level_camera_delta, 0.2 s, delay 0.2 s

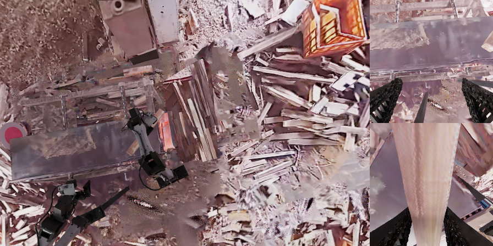R -254 1207 94, 3 100 -8, 81 -7 -58, 46. L -591 1055 -219, -6 76 64, 100 1 8, 94. Camera 1497, 0 99 12, 100 0 0

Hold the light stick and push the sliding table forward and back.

R432484487508472504455 L561523532515507499500
